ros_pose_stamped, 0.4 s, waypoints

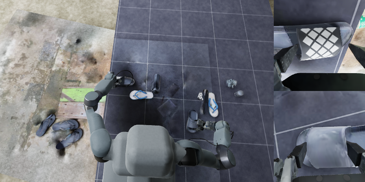R 214 -517 62, 10 46 -88, 98 -21 0, 73. L 627 294 64, 28 0 -96, 0 100 0, 101. Camera 70 49 1541, 30 1 -95, 5 -100 1
right_pose: {position: {x: 0.2141, y: -0.5170, z: 0.0624}, orientation: {x: -0.756, y: -0.608, z: -0.188, w: 0.153}}
right_gripper: {position: 0.0725}
left_pose: {position: {x: 0.6268, y: 0.2939, z: 0.0637}, orientation: {x: 0.001, y: 0.990, z: 0.000, w: 0.140}}
left_gripper: {position: 0.1013}

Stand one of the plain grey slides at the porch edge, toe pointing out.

right_pose: {position: {x: 0.2203, y: -0.5030, z: 0.1037}, orientation: {x: -0.746, y: -0.622, z: -0.191, w: 0.141}}
right_gripper: {position: 0.0322}
left_pose: {position: {x: 0.6120, y: 0.2727, z: 0.1282}, orientation: {x: -0.104, y: 0.986, z: -0.044, w: 0.123}}
left_gripper: {position: 0.1014}
